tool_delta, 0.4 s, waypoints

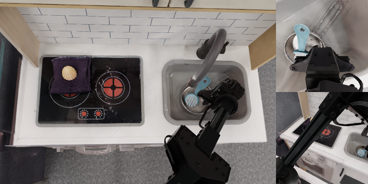R 269 735 151, 1 100 -1, 92 -1 -39, 22. Camera 764, 8 97 24, 100 -8 0

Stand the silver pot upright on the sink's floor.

R494506422500499501503
